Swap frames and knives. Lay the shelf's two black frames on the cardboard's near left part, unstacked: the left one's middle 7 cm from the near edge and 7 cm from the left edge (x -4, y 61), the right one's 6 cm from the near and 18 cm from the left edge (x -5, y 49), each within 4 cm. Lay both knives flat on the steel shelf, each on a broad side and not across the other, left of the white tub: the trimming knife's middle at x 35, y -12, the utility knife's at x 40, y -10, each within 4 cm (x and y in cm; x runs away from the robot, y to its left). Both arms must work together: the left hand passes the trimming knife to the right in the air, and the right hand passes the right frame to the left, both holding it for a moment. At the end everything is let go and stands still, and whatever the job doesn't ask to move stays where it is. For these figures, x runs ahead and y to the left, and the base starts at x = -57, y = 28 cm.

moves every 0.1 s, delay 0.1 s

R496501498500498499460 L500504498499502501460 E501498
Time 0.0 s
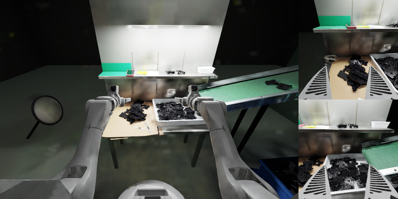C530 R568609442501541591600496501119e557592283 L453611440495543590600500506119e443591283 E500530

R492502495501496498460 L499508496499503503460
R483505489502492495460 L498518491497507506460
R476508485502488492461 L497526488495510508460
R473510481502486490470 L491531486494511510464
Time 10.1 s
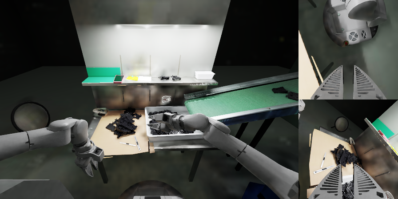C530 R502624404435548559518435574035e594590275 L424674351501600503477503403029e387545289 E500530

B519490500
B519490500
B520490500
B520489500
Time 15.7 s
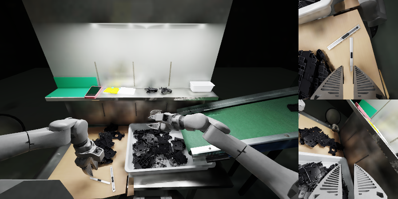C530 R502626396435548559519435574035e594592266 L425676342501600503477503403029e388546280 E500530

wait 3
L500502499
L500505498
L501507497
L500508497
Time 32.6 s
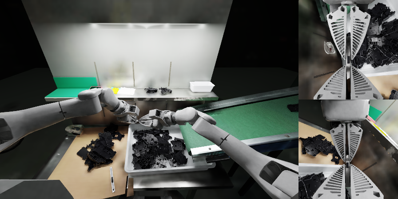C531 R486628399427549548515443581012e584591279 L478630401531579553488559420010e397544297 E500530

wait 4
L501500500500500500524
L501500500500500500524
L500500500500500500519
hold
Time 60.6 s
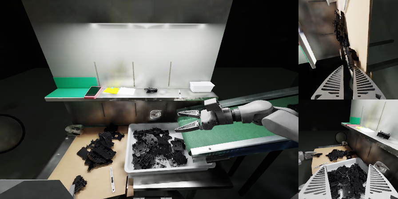C531 R537609375415542533532490594119e617574261 L401682329461514591491598481027e417592220 E500530

hold
hold
L502499494
L505499488
L510499480
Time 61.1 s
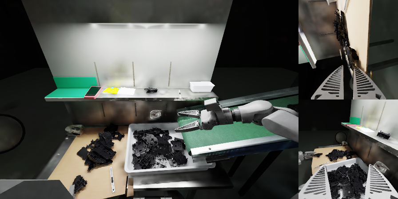C531 R537609375415542533532490594119e617574261 L401681327461514591491598481027e417591218 E500530

L513499475
L512484476
L511469481e498478462
L506475487499502491500e489472463
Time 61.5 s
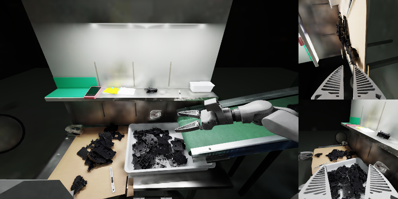C531 R537609375415542533532490594119e617574261 L405674320461513591490598482027e416587210 E500530

L504489490498503483500
L505495495499505481500
L505499498499505481500
L505501499499504481500
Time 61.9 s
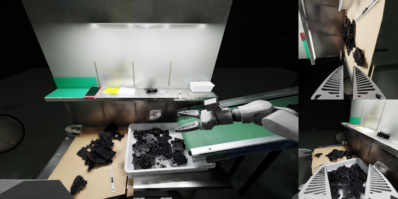C531 R537609375415542533532490594119e617574261 L405671318469524592514597480027e409576202 E500530

L506500500499504480500
L507500500498503480500
L508500500498502481500
L509501501498501481500
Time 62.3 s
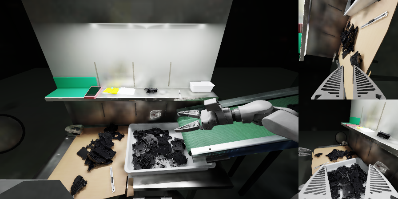C531 R537609375415542533532490594119e617574261 L406672318480533592540589477027e401568200 E500530

L509501502498500480500
L510500503498499480500
L510500503498499481500
L511500504497497481500
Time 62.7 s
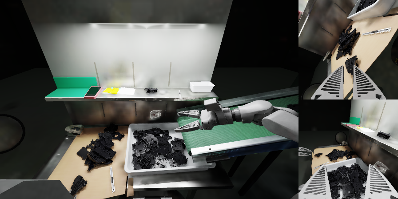C531 R537609375415542533532490594119e617574261 L409672319488541590563573475027e398563200 E500530

L511500505497496481500
L513500506497495482500
L513500507496494483500
L514500508495492483500
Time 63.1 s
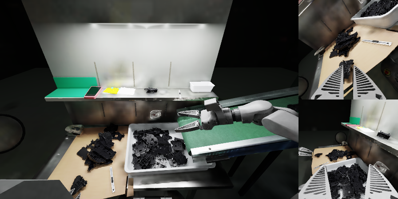C531 R537609375415542533532490594119e617574261 L413673321493549587582553477027e397562200 E500530

L514502509494491484500
L516502510494490485500
L516501513494489486500
L518502514494488487500
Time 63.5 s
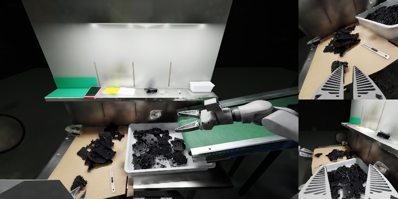C531 R537609375415542533532490594119e617574261 L418675325492559581594531486027e400564199 E500530

L519501516493487488500
L522502518493486488500
L524501520494486489500
L526501522494485490500
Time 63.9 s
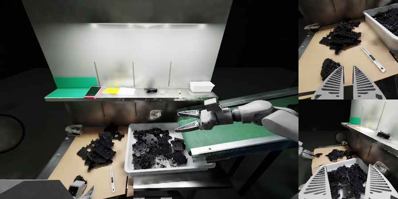C531 R537609375415542533532490594119e617574261 L426677330488569571599515502027e408574201 E500530

L528501524493484491500
L529501526494485492500
L527499526496487493500
L522499522497489495500
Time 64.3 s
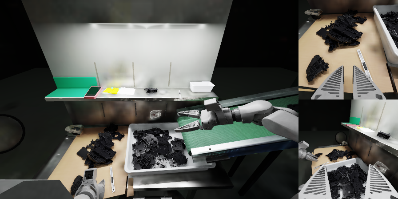C531 R537609376415542533532490594119e617574261 L436678338481577561597507522027e422588209 E500530

L519501517498491496500
L517501514498493497500
L514501511498495497500
L513501509499496498500
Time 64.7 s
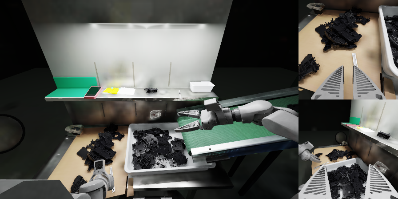C531 R537609376415542533532490594119e617574261 L441679343478580556595504532027e433596216 E500530

L510501507499496498500
L508501506499497498500
L507501505499497499500
L507501504
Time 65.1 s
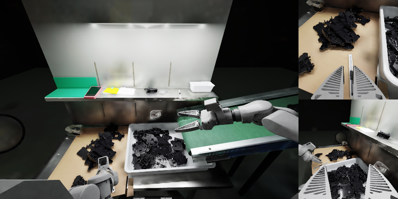C531 R537609376415542533532490594119e617574261 L444679345476581554593503537027e438598219 E500530

L508501505500498499500
L505501504500498499500e513503505
L504500503e510502503
L503500501
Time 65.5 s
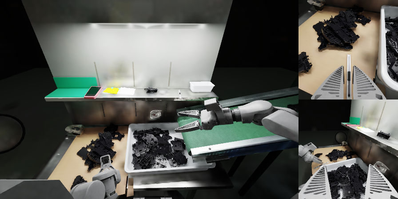C531 R537609376415542533532490594119e617574261 L446680346476581553592503538027e441599221 E500530

hold
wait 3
L500502500
L500505500
L500506500
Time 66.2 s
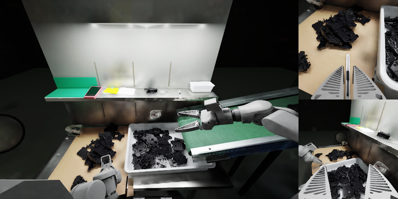C531 R537609376415542533532490594119e617574261 L446681346476582553592502538027e442599221 E500530

L499504501
L499504501
L500505501
L500505500
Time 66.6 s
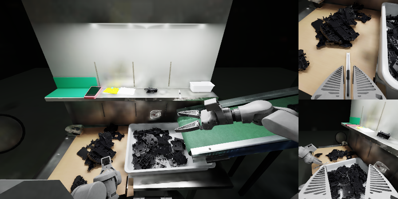C531 R537609376415542533532490594119e617574261 L446683346476582552592502539027e442599221 E500530

L500505500500500499500
L500506500
L500505501
L500504501
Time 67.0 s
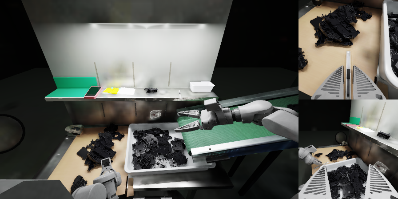C531 R537609376415542533532490594119e617574261 L446686345476582552592502539027e441599221 E500530

L500503501
L500503501
L500502501
L500501502
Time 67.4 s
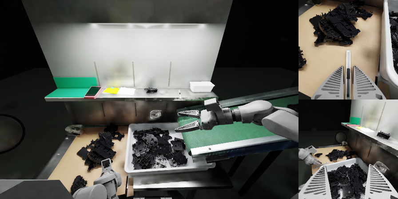C531 R537609376415542533532490594119e617574261 L446687345477582552592502539027e441599221 E500530

L500501502
L500501501
L500501501
hold
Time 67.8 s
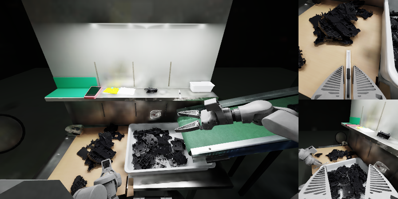C531 R537609376415542533532490594119e617574261 L446688346477582552592502539027e441599222 E500530

L500501501
L500500500
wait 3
L500500500
L500501500
L500501500500500500495
L500501500500500500495
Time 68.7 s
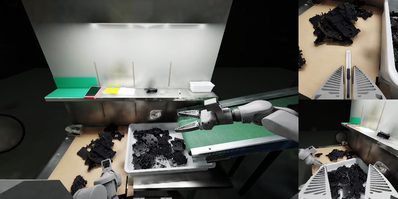C531 R537609376415542533532490594119e617574261 L446688346477582552592502539026e441599222 E500530

L500501500500500500490
L501501500500500500490
L501501500500500500490
L500500499500500500493
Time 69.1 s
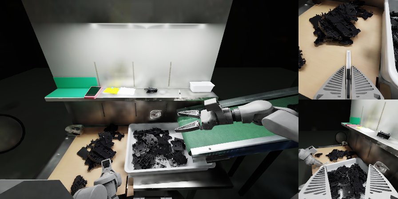C531 R537609376415542533532490594119e617574261 L446688346476582552592502539014e441599222 E500530

L500500499500500500493
L501500500500500500495
L501500500500500500495
L500493500500500500505
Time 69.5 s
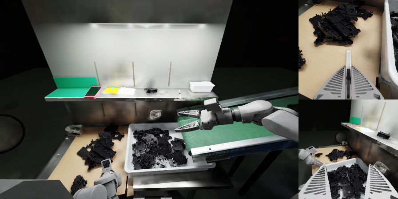C531 R537609376415542533532490594119e617574261 L446688346476582552592502539013e441599222 E500530

L501485500
L501476500
L500471500
L499481500
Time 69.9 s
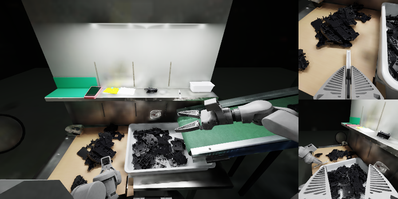C531 R537609376415542533532490594119e617574261 L446680346476582552592502539013e442599221 E500530

L499493500
hold
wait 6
L503495504501502500500
L506490507502504500500
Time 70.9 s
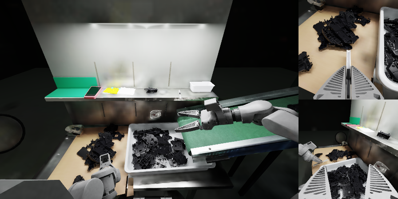C531 R537609376415542533532490594119e617574261 L446677346477582553592502538013e441599221 E500530

L515478517505510499500
L522468524507514499500
L524460529508517500500
L526457531508518499500
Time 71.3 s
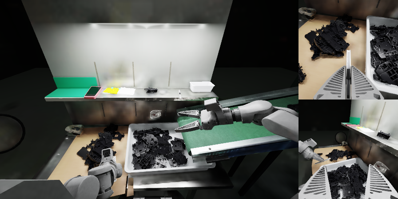C531 R537609376415542533532490594119e617574261 L454666354488577562598497522013e435599224 E500530

L527455532508518498500
L525454532509517498500
L526454532508517498500
L527455531507516497500
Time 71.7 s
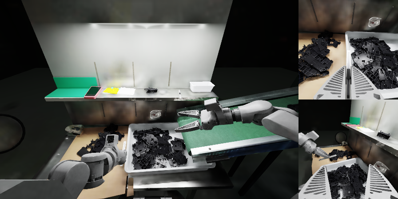C531 R537609376415542533532490594119e617574261 L466649365508570570600492496013e424598233 E500530

L527454532507516496500e469493538
L528454531507515496500e468490541
L524457531506514497500
L527457531505514496500
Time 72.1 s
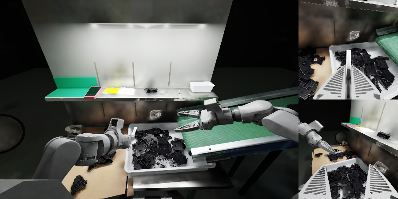C531 R537609376415542533532490594119e617574261 L479631376529563572595486474013e414595248 E500530

L528457532505513496500
L529457532504512496500e482481551
L532459531503512496500e484477554
L527459536503510497500
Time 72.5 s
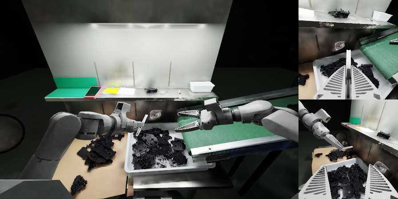C531 R537609376415542533532490594119e617574261 L493615387547558567588481456013e410590268 E500530

L532459536502509496500
L534461536501508496500
L530467532501506498500e501471549
L525473528501504499500e500470542
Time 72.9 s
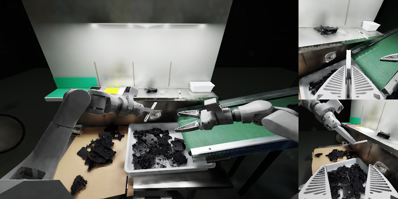C531 R537609376415542533532490594119e617574261 L508602398558555560580476445013e411582287 E500530

L517476530501501500500
L512483520
L516485518500501501500e503477526
L521488522499501502500e505470532
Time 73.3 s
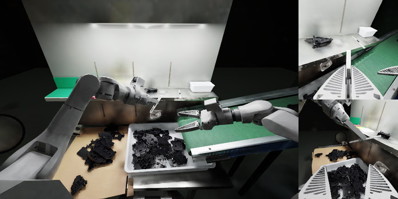C531 R537609376415542533532490594119e617574261 L515597405559556558579476443013e414573299 E500530

L517480532501500502500
L512483523
L515486522500499502500
L520490526500498504500e517468529
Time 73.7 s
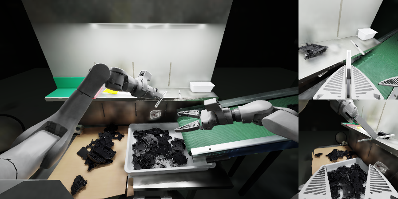C531 R537607374415542531530490595119e620572261 L521590413556558560581478446013e420561306 E500530

L525487528500499505500e519460531
L510485526501498503500
L513487525501498504500
L518494528501497506500
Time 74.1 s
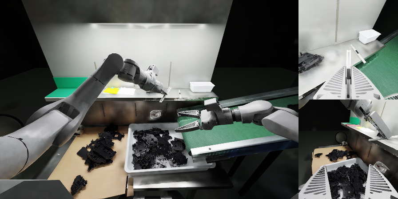C531 R537609376415542533532490594119e617574261 L529591423552562559582483445013e426552319 E500530

L524489531501497507500
L516490522501498504500e523465516
L516490523501497505500e526462514
L511494532501495508500
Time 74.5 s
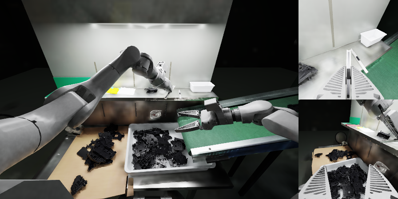C531 R537609376415542533532490594119e617574261 L536590433544566560585491448013e439539326 E500530

L518492529502496508500
L516491520502497505500
L511499513501498503500
L507506511
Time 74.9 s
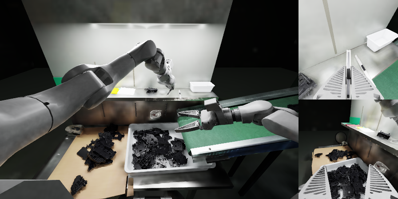C531 R537609376415542533532490594119e617574261 L541590441535569563588499452013e452527328 E500530

L505507509501499502500
L503503507
L502503504
L499505503
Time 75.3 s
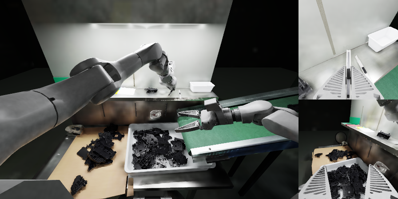C531 R537609376415542533532490594119e617574261 L543593443534570563588500453013e458523328 E500530

L498506502
L499507502
L498506502
L498508502
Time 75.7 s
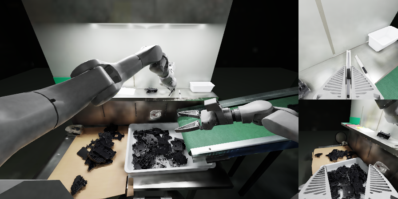C531 R537609376415542533532490594119e617574261 L543595443534569563588500453013e458524328 E500530

L498507502
L497504502
L497503501
L498502502
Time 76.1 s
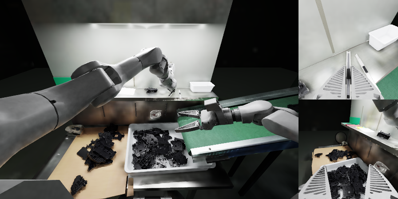C531 R537609376415542533532490594119e617574261 L543596443534569563588500452013e458525328 E500530

L498501502
L497501502
L498500502
L498499502
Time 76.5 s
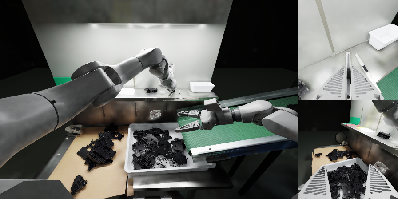C531 R537609376415542533532490594119e617574261 L543597443534569564588500453013e458525328 E500530

L499499501
hold
L500500501500500500514
L500500501500500500511
L500500500500500500506
hold
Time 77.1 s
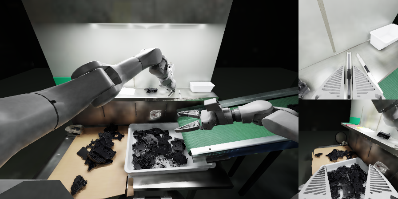C531 R537609376415542533532490594119e617574261 L543597443534569564588501453023e458525328 E500530

hold
hold
L499495499
L499489498
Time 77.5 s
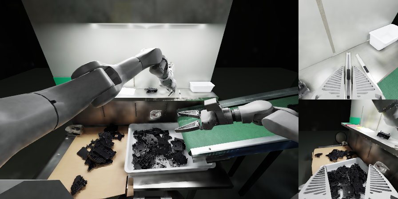C531 R537609376415542533532490594119e617574261 L543596443534569564588501453023e457525328 E500530

L496476493
L492467488501499500500
L487478491507496503540
L484495495512493506540
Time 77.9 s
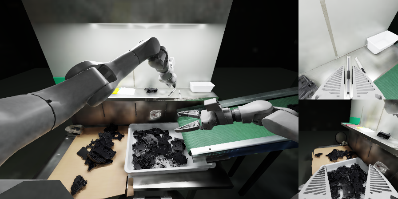C531 R537607374415542531530490595119e620572261 L538582440529566569591505458040e454528324 E500530

L483506495513492505540
L482507497513492504540
L473506498513491504540
L467505496513491503532
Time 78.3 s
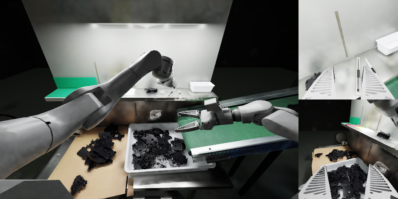C531 R537609376415542533532490594119e617574261 L531584441516553584593519470101e446546325 E500530

L478506496508495502518
L478506496506495499507
L472500498507493497500e492535482
L472503497506493497500e495537480
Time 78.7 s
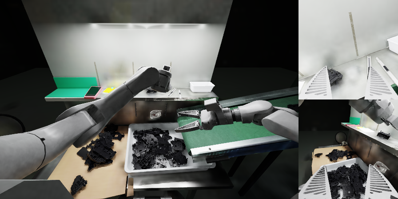C531 R537609376415542533532490594119e617574261 L518583441507540591596522483118e441558320 E500530

L488511492502496498500
L491507494502495496500
L487501497504493494500
L489502497504493494500e509526482
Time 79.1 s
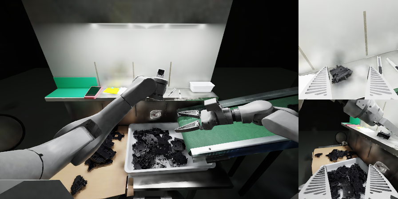C531 R537609376415542533532490594119e617574261 L513585439502536593598518491118e441568314 E500530

L491503498503495496500e513525482
L500508494502495495500
L498507495503493494500
L496505497504493493500
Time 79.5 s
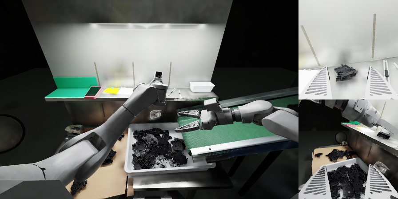C531 R537609376415542533532490594119e617574261 L509585439495531595599511502118e445576308 E500530

L498505497502495496500e517516484
L497506497503492494500e527518481
L502511495504490491500
L503509496503493493500
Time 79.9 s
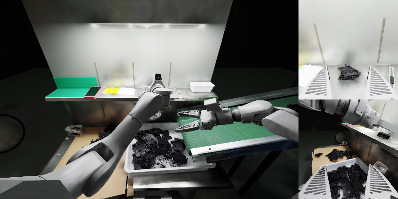C531 R537609376415542533532490594119e617574261 L506586438485526596599502515118e452581303 E500530

L503504498501498498500e512505492
Le507504495
L502504499
L501503499
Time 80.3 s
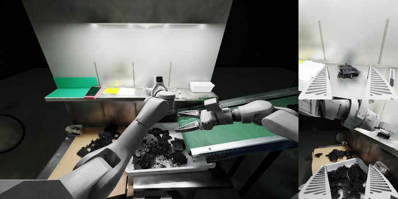C531 R537609376415542533532490594119e617574261 L507586438484524596599500517118e456583300 E500530

L500502500
L500502500
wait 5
L500505505500501499500
L501509510
L498512517
